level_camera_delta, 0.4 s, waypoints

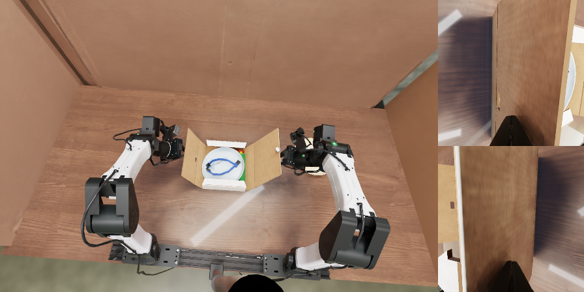R 228 750 316, -61 75 27, 77 64 -3, 0. L -112 804 363, 64 74 21, 75 -66 -2, 0. Camera 932, 2 90 44, 100 -2 0

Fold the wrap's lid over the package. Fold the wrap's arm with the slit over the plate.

R452493502500503501500 L537478493504501501501
